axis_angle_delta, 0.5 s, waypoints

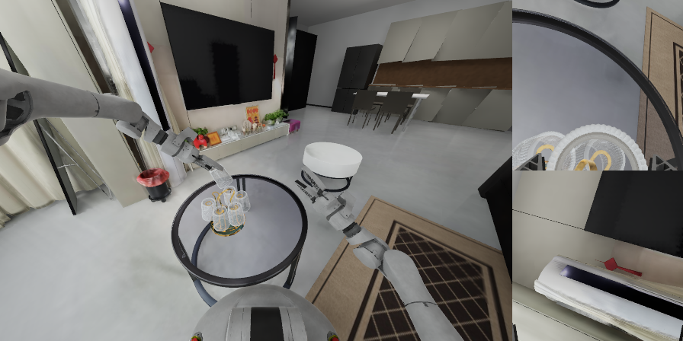R 554 -163 341, 74 56 37, 45 0 -89, 110. L 636 217 328, 26 -64 -72, -55 -71 44, 71. Base. Camera 44 25 696, 84 0 -54, 0 -100 -1

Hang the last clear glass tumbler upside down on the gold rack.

right position: 0.0 -0.1 0.0; rotation: 0.29 -0.17 -0.94 0.1; gripper: 11.2
left position: 1.6 3.8 -2.9; rotation: 0.92 -0.31 -0.26 27.9; gripper: 5.6
base: 0.0 0.0 0.0
